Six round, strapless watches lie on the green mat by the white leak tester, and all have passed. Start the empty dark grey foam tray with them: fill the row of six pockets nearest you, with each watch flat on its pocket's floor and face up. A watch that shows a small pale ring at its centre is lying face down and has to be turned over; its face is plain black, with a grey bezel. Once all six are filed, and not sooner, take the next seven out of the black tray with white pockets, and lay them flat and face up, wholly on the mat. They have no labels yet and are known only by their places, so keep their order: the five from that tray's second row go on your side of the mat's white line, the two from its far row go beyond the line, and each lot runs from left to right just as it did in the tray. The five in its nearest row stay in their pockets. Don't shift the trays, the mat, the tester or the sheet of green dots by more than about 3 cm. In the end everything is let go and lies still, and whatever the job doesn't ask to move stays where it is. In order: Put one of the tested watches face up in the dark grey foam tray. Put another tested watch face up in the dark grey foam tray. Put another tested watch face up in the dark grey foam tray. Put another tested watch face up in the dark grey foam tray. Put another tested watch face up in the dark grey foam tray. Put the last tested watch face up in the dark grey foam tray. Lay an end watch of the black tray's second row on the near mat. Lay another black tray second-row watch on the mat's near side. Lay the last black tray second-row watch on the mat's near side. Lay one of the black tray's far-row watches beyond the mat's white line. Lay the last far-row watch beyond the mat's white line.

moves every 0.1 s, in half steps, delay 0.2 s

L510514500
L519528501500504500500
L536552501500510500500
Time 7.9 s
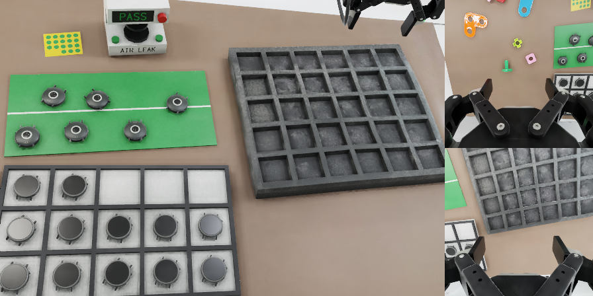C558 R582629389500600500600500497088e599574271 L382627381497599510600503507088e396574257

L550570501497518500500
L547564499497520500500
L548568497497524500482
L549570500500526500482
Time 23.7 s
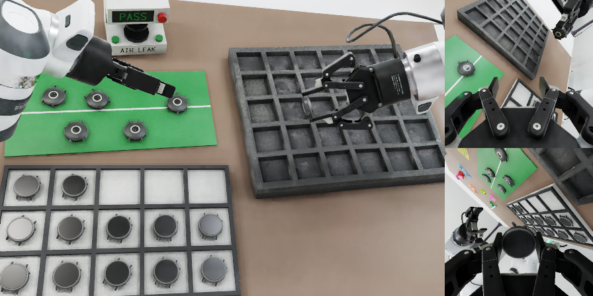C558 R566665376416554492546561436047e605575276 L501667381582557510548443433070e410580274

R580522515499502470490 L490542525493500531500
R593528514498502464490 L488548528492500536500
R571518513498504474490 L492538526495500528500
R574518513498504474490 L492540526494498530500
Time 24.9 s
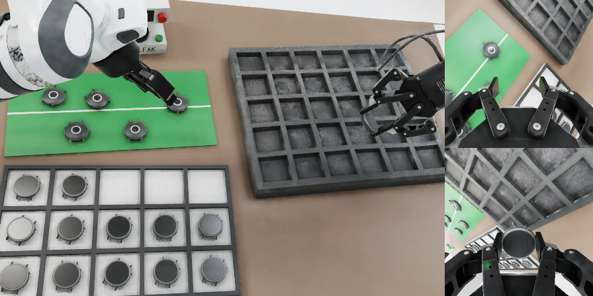C558 R600675378446584495567540438047e607575273 L499679386551585507567465435070e417584281

R581526510499504470490 L483544520490498535500
R594532510500504466490 L478548521491498540500
R572524509498504474490 L481540521493498531500
R571530506498506474490 L479540522494498533500
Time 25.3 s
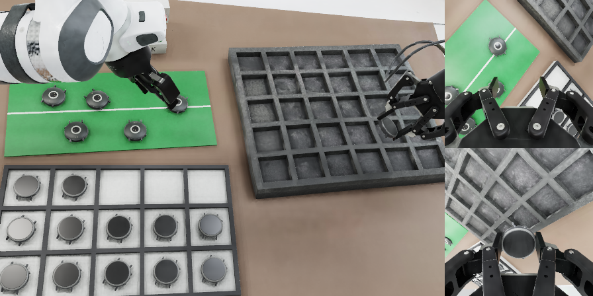C558 R611678379459591497573530438047e607575273 L499683387539592506572474435070e420587284

R580538505499506470490 L475544522494496537500
R593546504500506466490 L471546521493496541500
R571538503498504474490 L476538520494496533500
R572542502498504474490 L476536520494496533500
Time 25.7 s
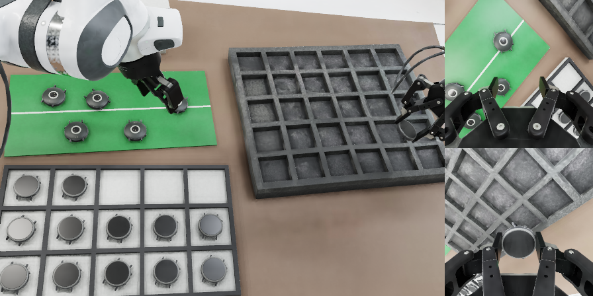C558 R622681379473596499576521438047e607575273 L498688388526596504574482435070e424590287

R580548505499504470490 L472538519496496534500
R591556506500506466490 L467538519496496537500
R570548505498506474490 L470530518496494529500
R564554506498504479490 L470532515498494528500
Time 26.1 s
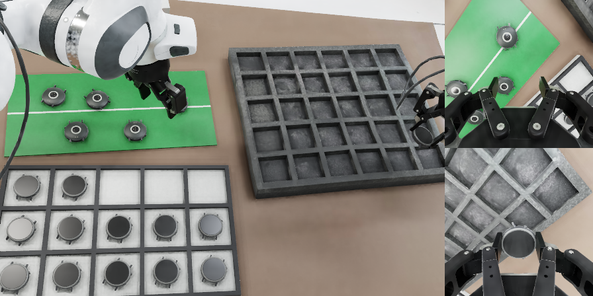C558 R633685379487599501578511439047e608575273 L498692388515599502576490435070e428593289

R561556507498504482490 L465532515497494525500
R563558508497504483490 L464532513497496525500
R554552506498506486490 L464528513498496523500
R541550507497506490490 L468520514499494519500
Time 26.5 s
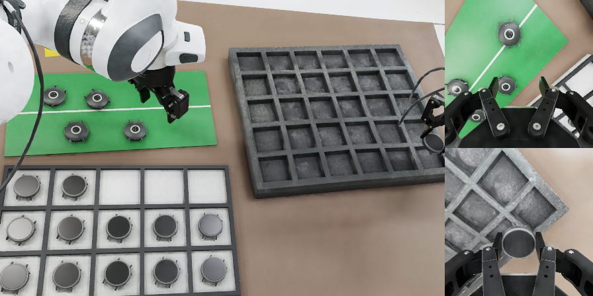C558 R641691379496600502579504439047e608575275 L498696388508600501576494435070e430595291

R529548508496504492490 L470514515500494517500
R523546506497504493490 L470510515500494514500
R520544507497504493490 L468508514500494514500
R518538505496504495490 L469506513500494514500
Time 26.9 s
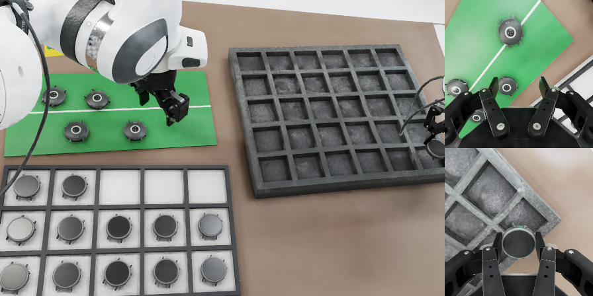C558 R644695379498600502579503438047e609576278 L497697389506600501576496435070e431597292

R518536505496504495490 L469508513500494514500
R518536505496504495490 L478506511500496510500
R518538505496504495490 L487506508501498506500
R517536504496504495490 L495504504
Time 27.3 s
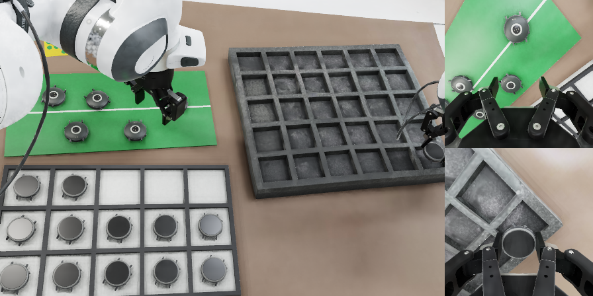C558 R644698379499600502579502438047e609577279 L494698390501600501578499437070e432597292

R517530504498504496490
R515524506
R514520505
R514518505
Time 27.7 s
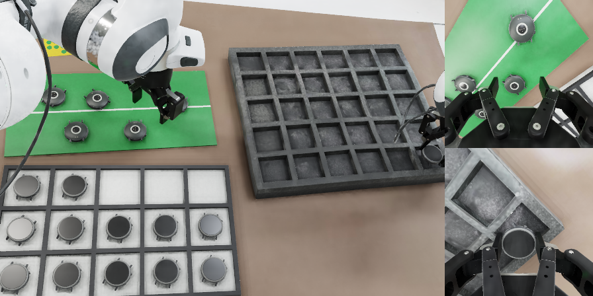C558 R645701379499600502579502438047e609577281 L494699390500600501578501437070e432598293

R514518505
R512518504
R509514504
R505506506
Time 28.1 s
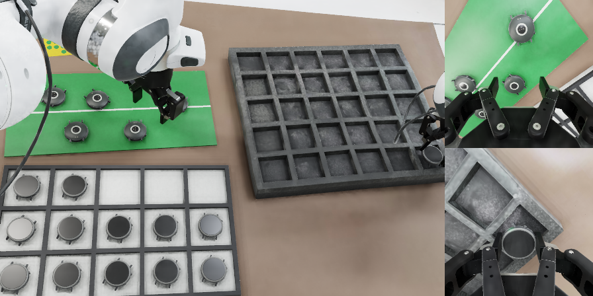C558 R646702379500600502578501437047e609577281 L494698390500600501578501437070e432598292

R500500507
R500494507
R501494506
R502496504
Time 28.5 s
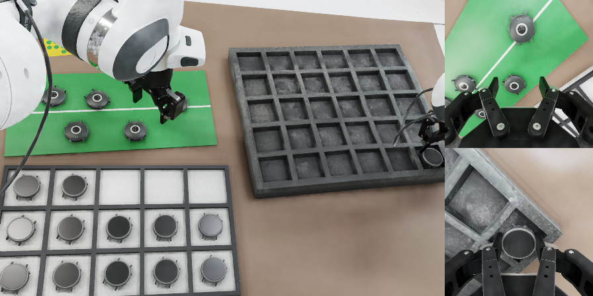C558 R646703380501600501577500437047e609578283 L494698390500600501578501437070e432598292

hold
hold
hold
hold
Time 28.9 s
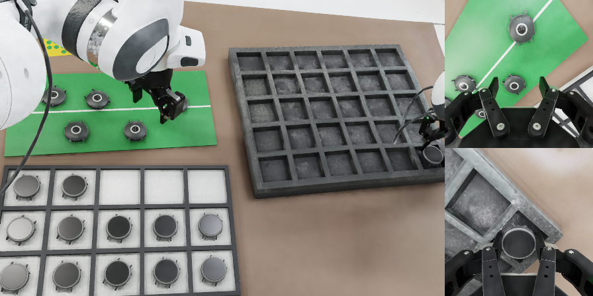C558 R647703380501600502577500437047e609578283 L494698390500600501578501437070e432598292

R498500496
R498498496
hold
hold
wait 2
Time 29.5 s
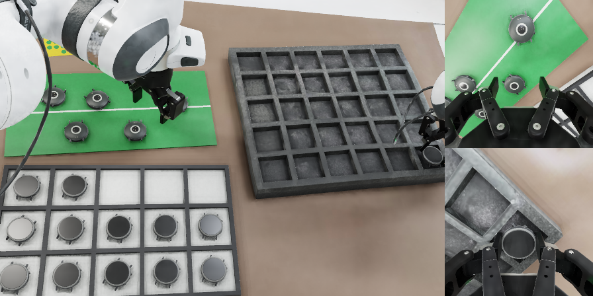C558 R646703380501600501577500437047e609578283 L494698390500600501578501437070e432598292

hold
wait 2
R500498500500500500514 L485506490
R500498500500500500514 L475512480
R500498500500500500514 L460526470
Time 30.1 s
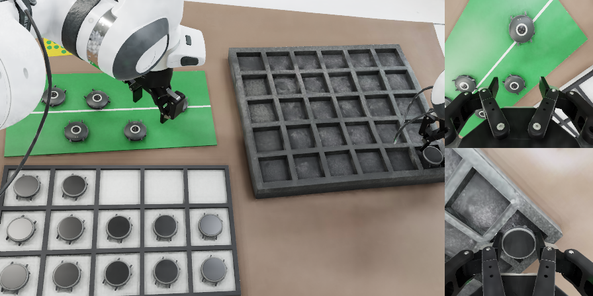C558 R646703380501600501577500437047e609578283 L494698390500600501578501437070e432597292

R498498499500500500510 L451536465
L461544472
L474548482
L489544492
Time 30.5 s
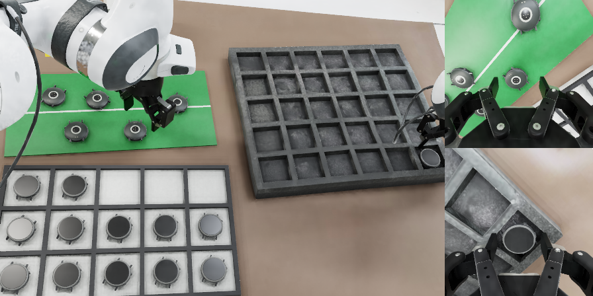C558 R646703380501600501577500437060e609578283 L488703386499600500579500438070e430595291

L498538499
L502526504
L505518506
L506512509
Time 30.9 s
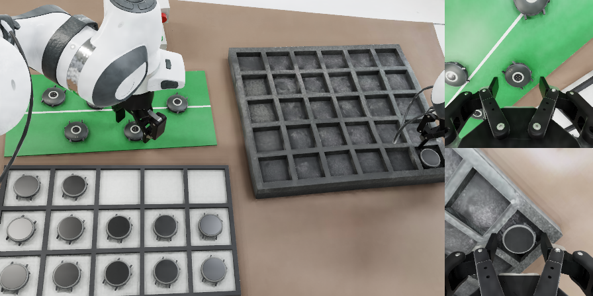C558 R646703380501600501578500437060e609578283 L486708384499600500579501439070e429594290

L508510510
L508508510
L508510510
L506510509
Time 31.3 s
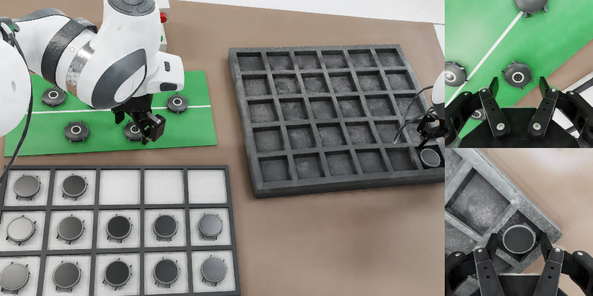C558 R646703380501600501578500437060e609578283 L486709384500600500579501438070e430594290

L505510506
L505508506500502500460
L504506505500500500460
R498484499 L505502503500500500460
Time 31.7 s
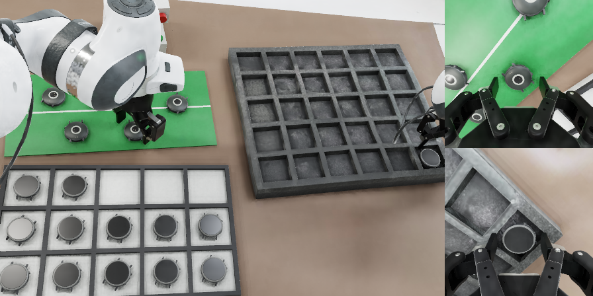C558 R646703380501600501577500437060e609578283 L486710384500600501578501437069e430595290

R498468499 L505500503500500500460
R488448499500500503500 L505498503500500500460
R477434501499500504500 L505498503500500500460
R453432501500500514510 L504486505500500500460
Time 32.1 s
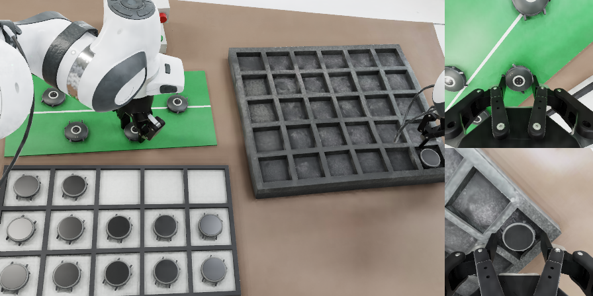C558 R646700380500600500577500437060e609577281 L486710384500600501578501437046e430595290

R433436502499500522510 L502476504
R426448504499500526509 L498470503
R419456507500500532500 L498454496498498496490
R413462509499498536500 L497438490497500490490
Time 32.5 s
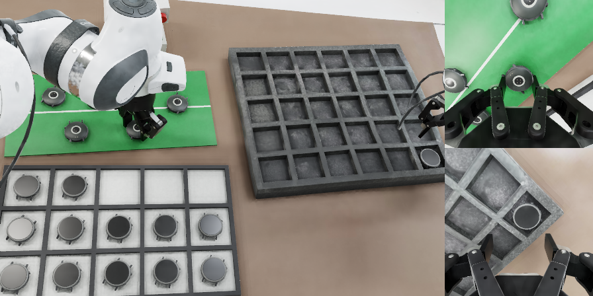C558 R638690378494600498577504436070e608575276 L487709386501600502578501437046e430595290

R411464511501496537500 L496426485498500486490
R409464512500496539500 L497416476496500478490
R406462512501496540500 L500412466496498470490
R406462512501496540500 L500416458497500466490
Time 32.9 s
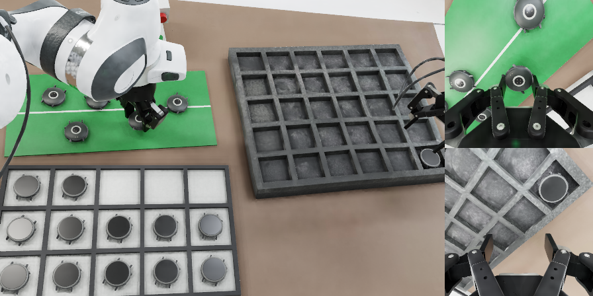C558 R626684378478597496575515435070e607575274 L488702388506600504577498437046e427593289

R406464512504496539500 L498424454498500464490
R404464511504496539500 L499430453502500462490
R406466512504498539500 L498436454502498462490
R403464513503498541500 L499440456502498462490
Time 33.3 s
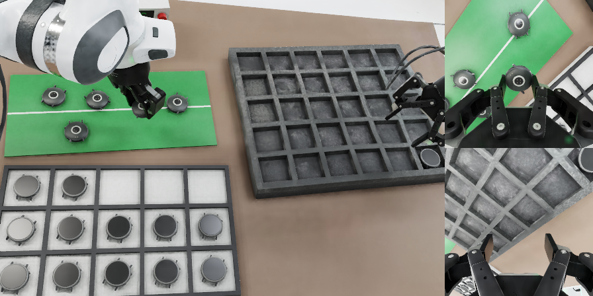C558 R611679377460592494571527435070e607575274 L490690387523597503575485436046e422588285

R405466514503498541500 L499444456502498462490
R406466515504498539500 L500446458502498462490
R408468516504498539500 L500448458504498463490
R405470516504498539500 L500450458504498463490
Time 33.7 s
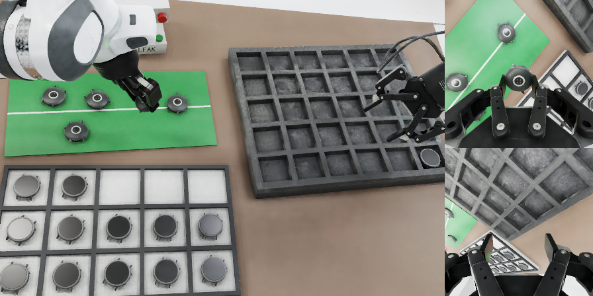C558 R597674376444582492565538434070e606575274 L492683385541591505571471436046e417584281

R407472518504500539500 L500450461503498465490
R407476518504500539500 L500452461503498465490
R407480518504500539500 L501452464504496463490
R408484516502500538500 L501454464504496463490
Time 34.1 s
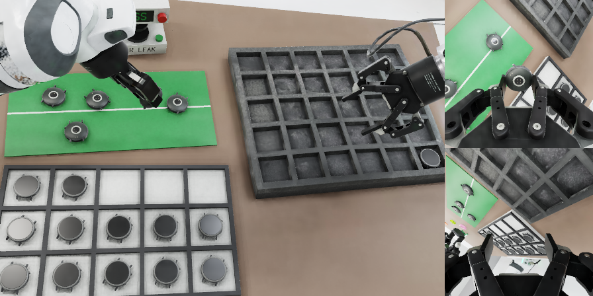C558 R582667376430571491557548434070e606575274 L494676383557582506564460435046e414582277

R408488516501502540500 L502456462504496463490
R408490516501502540500 L502456462503498465490
R411492515503502541500 L502456462503498465490
R411492515503502541500 L505454462503498465490
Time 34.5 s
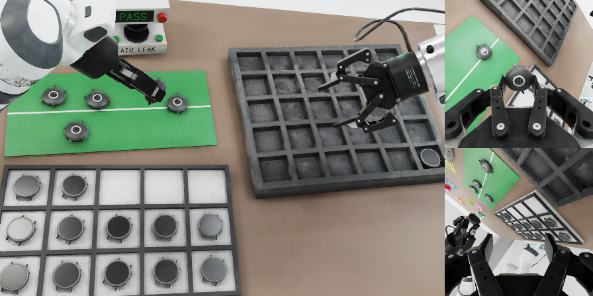C558 R567663376418557489548556433070e605575275 L497671382571570508557450434046e412580275

R410492517503504541500 L505454462502498462490
R410492517501504540500 L505456462502500462490
R410492517502506538500 L505458465502500462490
R410492517501506540500 L507458466502498462490
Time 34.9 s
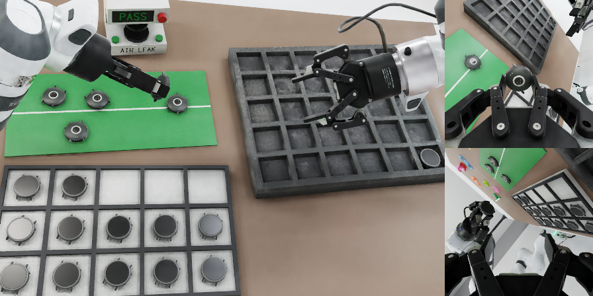C558 R553659375409540488537563431070e604576278 L499666380582557509547442433046e410580273

R412492517504506539500 L507458469502498462490
R412494517503506541500 L509458467503498461490
R411494518501508540500 L509460470503498461490
R413496519501508540500 L508462471503498461490
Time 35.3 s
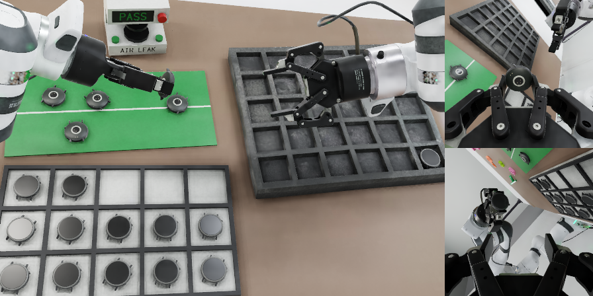C558 R538655374404523487526567430070e602577282 L502662379591541509536436432046e409579273

R413500519501508533500 L510466475503498461490
R419504518503508527500 L512470479503498461490
R430506519502508521500 L514476483503496465490
R453508521504510515500 L508486489501496474490
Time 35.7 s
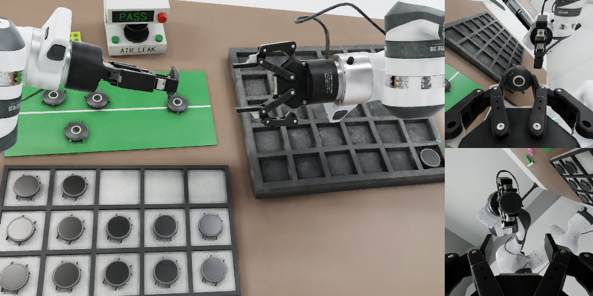C558 R524652373401507486515569429070e600578285 L505656376597523509523432430046e409580274

R464510523505510511500 L511488491500496476490
R472514526505512506500 L513486492500498476490
R470516528505512506500 L515486493502498477490
R472520529505512503500 L512490494501496478490
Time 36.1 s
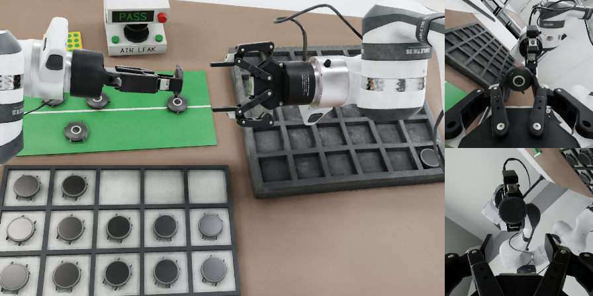C558 R516651372401502485512569429070e598579287 L507655376599511509515430430046e409580276

R476522530505512503500 L512492496500496483490
R483524532506512502500 L514492498499496487490
R486524534506514502500 L516492499500496490490
R485524536506514502500 L516490502500496490490
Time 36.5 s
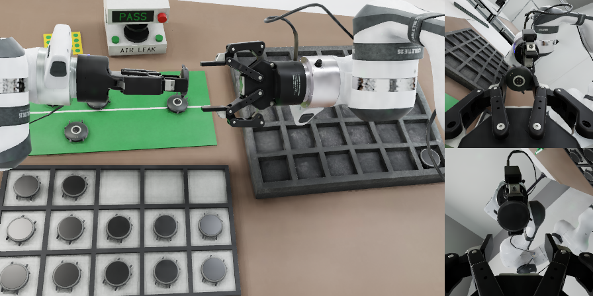C558 R513650371401501484512569429070e597579287 L510654375599505509510430430046e410581278

R485524536506514502500 L518490503501496491490
R489524534504512501500 L515492503501496491490
R491524533504512501500 L511492505500496493490
R495524535503512502500 L508494506500496493490
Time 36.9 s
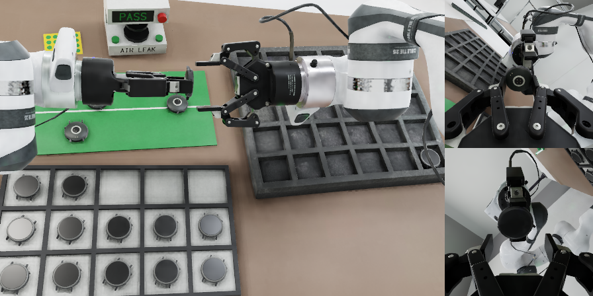C558 R511650371401501484512569429070e597579287 L512654375600503509509430429046e410582278

R497522535503514502500 L505494506500496493490
R497522535503514502500 L504494505499496494490
R497522535503514502500 L504494505499496494490
R498522528504510501500 L503494502
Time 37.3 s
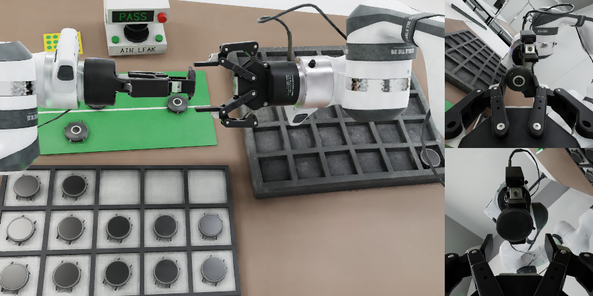C558 R510650372401501486511569429070e596579287 L512654375599502510509430430046e411582279

R500516517503506502500 L503496500
R500508510
R501500506
R500496503
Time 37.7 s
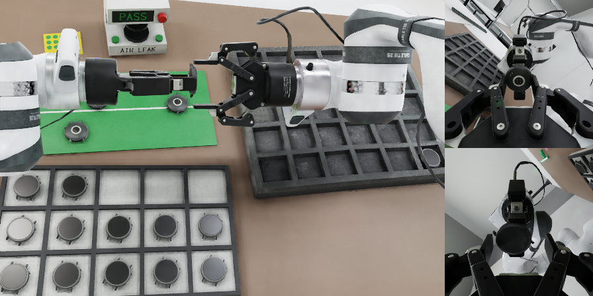C558 R510654375400500490507570429070e596580289 L513653375599500511508429430046e411582279

R500492503
R500492503
R500494500
R501496498
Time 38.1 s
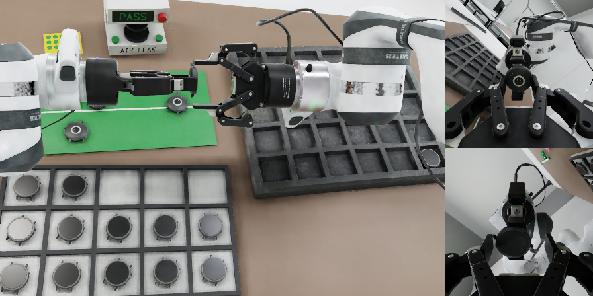C558 R510653375400500490507571430070e596580289 L513653376599500511508429430046e411582279

hold
hold
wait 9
R502498497498500499460
R502498497498500499460
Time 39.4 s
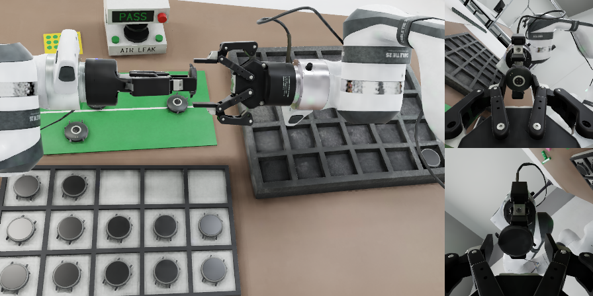C558 R510653376400500490507571430070e596580289 L512653375599500511508429430046e411582279

R502500497498500499460
R502500497498498499460
R499504494500498500460
R499504494501498498460
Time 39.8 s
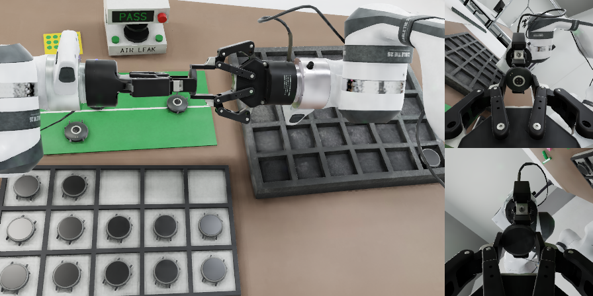C558 R510653376400500490507571430046e596580289 L513653375599500511508429430046e411582279

R499504494501498498460 L499498502500500500525
R499504494 L499498502500500500525
R515504496 L484498498500500500525
R532502500 L468498497500500500518
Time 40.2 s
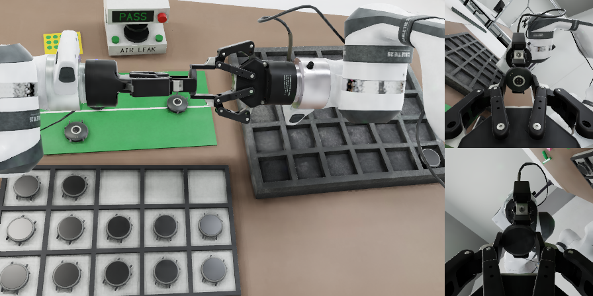C558 R510653376400500490507571430046e596580289 L513653375599500511508429430052e411582279

R561504507501500496490 L457502499500502507506
R585504508501502491490 L449508496498502516500
R580500508501502491490 L457508492499504519500
R585500504502502484490 L465512495496502527500
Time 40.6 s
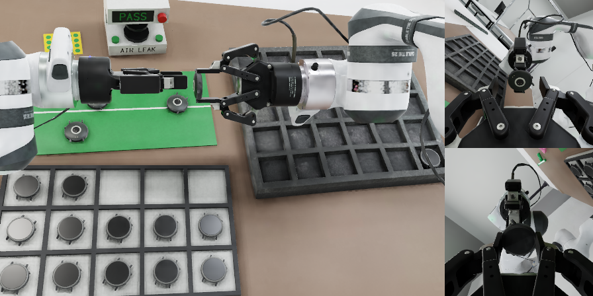C558 R516655376401504489511571430046e597580288 L508653377599501512509430429070e410582278

R586504499503500475490 L473518500493502534500
R584506498502500472490 L479520502492500536500
R588510501503502468490 L482518512491500537500
R591516506505504465490 L486520517491500540500
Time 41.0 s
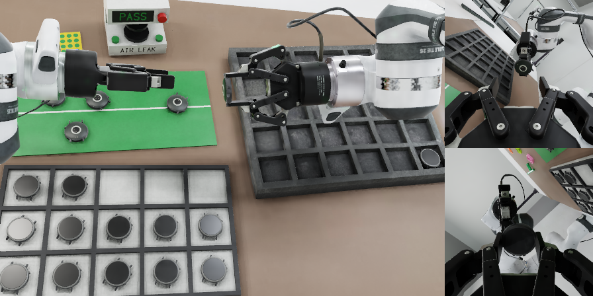C558 R529657376402515488519570431046e600579286 L503655377598513511518432429070e409580276

R586518507504504466490 L491520523492500539500
R587518508505504465490 L495522528492500539500
R589520506505504465490 L495524531491500540500
R585520508506504467490 L495524531492498539500
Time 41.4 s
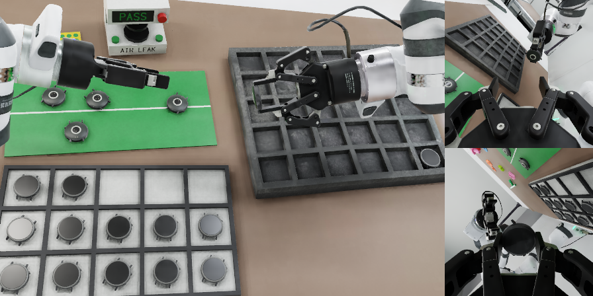C558 R542660376406534489532566432046e602577280 L500658379595531511529434431070e408579273

R586518509506504467490 L497524535492498539500
R589522509505504465490 L500528539494498540500
R585520511504502466490 L500530542494498537500
R585520511504502466490 L503534548495496538500
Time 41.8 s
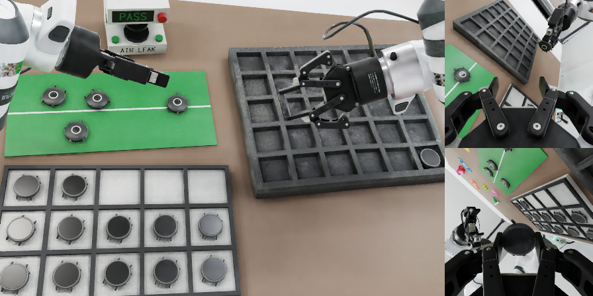C558 R556665375415551490544560433046e603575276 L499661382587548509541439432070e409579273

R590520512505502465490 L504540554494496540500
R586518514506502467490 L506540553494496537500
R586518514506502467490 L507540556494496537500
R588520513507502466490 L507540559495496538500
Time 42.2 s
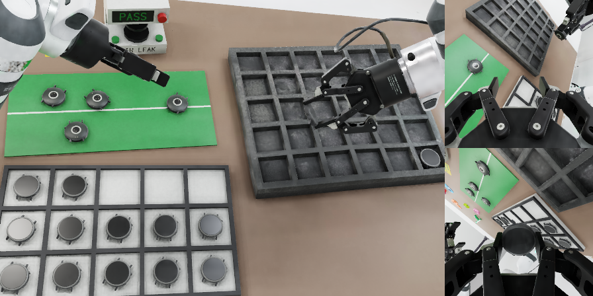C558 R569669375426567491555552435046e604575273 L498664385577564508552446433070e411580275

R584520513506502467490 L507538559496496537500
R587522512506502467490 L509538563496496537500
R588524511504502466490 L509540563498496538500
R584524510506502467490 L511540561496496537500
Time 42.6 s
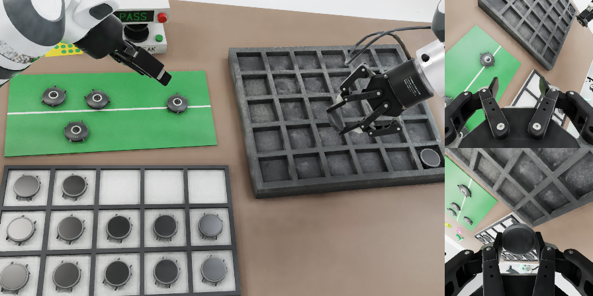C558 R582673376440579493564543436046e604574271 L497668389564577506561455434070e414583280

R585526508506502467490 L512542560496496537500
R587528505504502466490 L511544561495496538500
R582530502506502467490 L509542560496496537500
R582534499506502467490 L511546564496496537500
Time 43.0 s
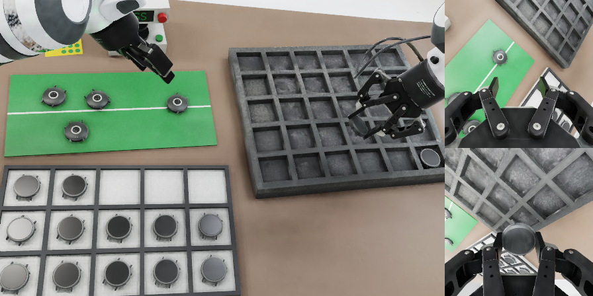C558 R596678377456590495571531437046e605574271 L497673394549587505568466435070e419587285

R586536497504502466490 L512550567497496539500
R579536495506502467490 L513548565496496537500
R581538496506502467490 L516554568497496539500
R581542496504500466490 L517560570498496540500
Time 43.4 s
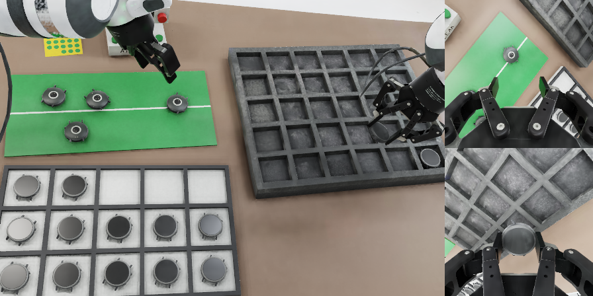C558 R609683377474596497575518437046e605574271 L498679399533594503573476436070e425594292

R577542495505500469490 L515560569500496539500
R570548498505500472490 L518562569501494537500
R562550499503502478490 L517562563501494533500
R554550499503502482490 L514558556502494528500
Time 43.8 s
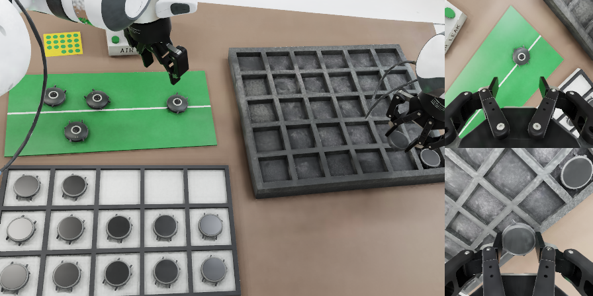C558 R621689377491600499578506437046e605574271 L499686405516599500575487435070e432605299

R543544501502502487490 L511546550503494524500
R531544505501502491490 L507540542505494518500
R520544507 L506536536506494516500
R515544506 L504532530505494513500
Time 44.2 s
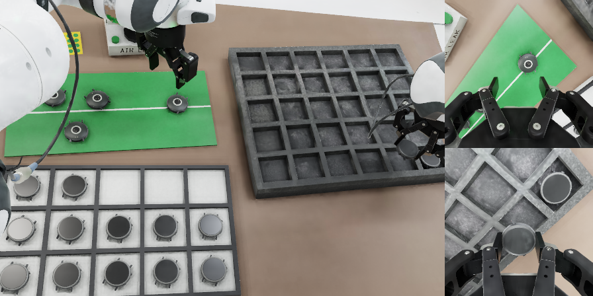C558 R627694376499600501578501437046e605574271 L501693408506600498576494435070e438616305

R514540508 L503528524506494512500
R514536508 L499524522505494511500
R513534506 L498518520506494509500
R513532506 L495512521506494509500
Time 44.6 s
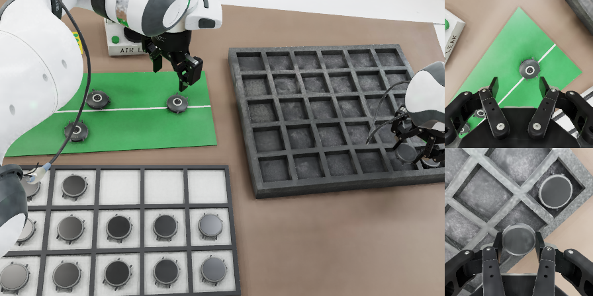C558 R627698376500600501578501437046e606575273 L503697409503600498576496435070e440622307

R511534505 L493510520507492507500
R511530505 L493508520505492506500
R511524505 L495510518505494506500
R511518505 L495510518505494506500
